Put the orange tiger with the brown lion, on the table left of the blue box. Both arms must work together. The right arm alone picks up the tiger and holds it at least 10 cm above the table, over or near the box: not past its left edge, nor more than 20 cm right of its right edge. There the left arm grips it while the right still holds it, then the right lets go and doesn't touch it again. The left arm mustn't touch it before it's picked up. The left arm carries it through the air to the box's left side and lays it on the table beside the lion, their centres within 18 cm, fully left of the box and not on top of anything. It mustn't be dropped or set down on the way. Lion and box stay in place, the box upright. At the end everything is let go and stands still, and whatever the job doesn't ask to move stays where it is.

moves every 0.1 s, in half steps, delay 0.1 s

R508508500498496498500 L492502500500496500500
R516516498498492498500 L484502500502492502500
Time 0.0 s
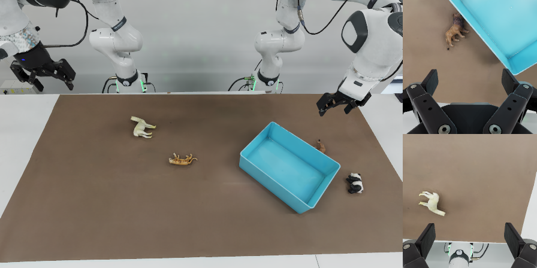C553 R392626388501600507400501494088e400580499 L621650386506599510400507493088e607582498

R536536497494482494500 L464506497502482504500
R552552495490472490500 L446510497504472506500
R564564497486466486500 L430512497506466508500
R572568505484464484500 L424514497508464510500
R574566511484464484500 L424512495508462510500
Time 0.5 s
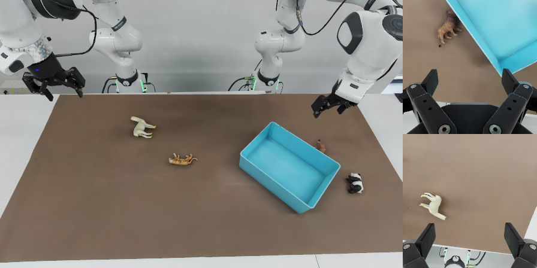C553 R400636385503600504402504480088e401580500 L613652386502599512402504480088e607582498

R574562515484462484500 L426510495508462510500
R574560515484462484500 L428506493508462510500
R572560513484462484500 L426506493508462510500
R572562513482464482500 L426504493508462510500
R572562511482464482500 L426504493508462510500
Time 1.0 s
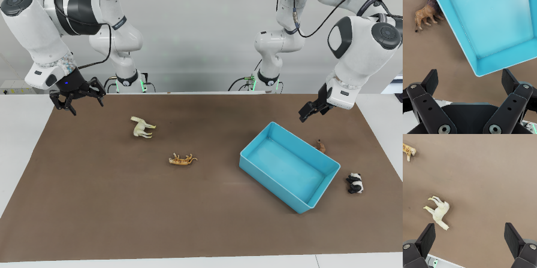C553 R413648384511599498410509458088e402579505 L601655386494599514409500458088e606583495

R572562511484464484500 L426504493508462510500
R572560511484462484500 L426506491508462510500
R572560509484462484500 L426506489508462510500
R572558507482464484500 L424506487508462510500
R570558507482464484500 L424508485506460510500
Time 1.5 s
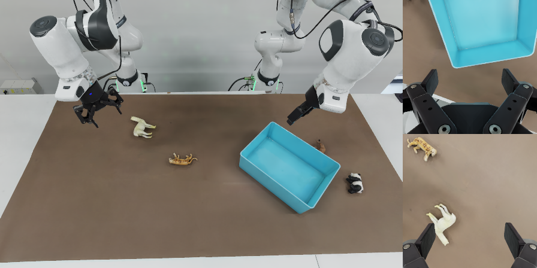C553 R426661384520598494423512438088e402579506 L588656386485598517421498439088e605583494

R570558505484464484500 L424508483506460510500
R570560505484464484500 L424508483506460510500
R570560499484464484500 L424510485506462510500
R572564495484464484500 L426512487504462510500
R572568491486464484500 L426512487504462510500
